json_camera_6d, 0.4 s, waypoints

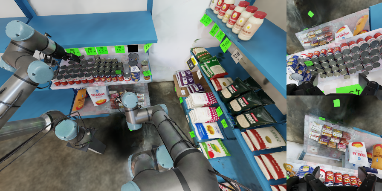R -136 3 876, -24 -7 97, -92 34 -21, 84. L -443 -222 758, 10 8 99, -98 -19 11, 88. Camera 1453, 0 -55 -84
{"right": {"position": [-0.136, 0.003, 0.876], "rotation": [0.312, 0.939, 0.144, -0.918, 0.337, -0.209], "gripper": 0.084}, "left": {"position": [-0.443, -0.222, 0.758], "rotation": [-0.198, 0.979, -0.055, -0.975, -0.191, 0.113], "gripper": 0.088}}

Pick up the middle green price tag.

{"right": {"position": [-0.166, 0.005, 1.054], "rotation": [0.382, 0.922, -0.062, -0.906, 0.361, -0.222], "gripper": 0.084}, "left": {"position": [-0.443, -0.222, 0.758], "rotation": [-0.198, 0.979, -0.055, -0.975, -0.191, 0.113], "gripper": 0.088}}
